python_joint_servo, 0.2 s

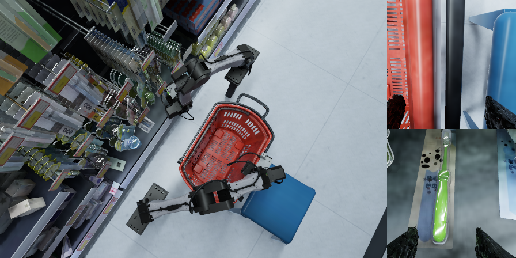R joints 65 158 71 2 51 83, 268 -143 225, 72 -29 -63, -36 -93 2, 51. L joints -131 149 111 -42 -10 -43, -319 -5 341, 2 -23 -97, -100 -3 -1, 70. Camera -89 173 1488, 11 -16 -98, -84 -55 0
right.servo_j([1.129, 2.762, 1.232, 0.040, 0.882, 1.443])
right.gripper.move(0.051)
left.servo_j([-2.295, 2.597, 1.932, -0.735, -0.170, -0.744])
left.gripper.move(0.070)

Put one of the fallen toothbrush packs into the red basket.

right.servo_j([1.109, 2.780, 1.240, 0.085, 0.879, 1.404])
right.gripper.move(0.050)
left.servo_j([-2.294, 2.605, 1.946, -0.757, -0.170, -0.746])
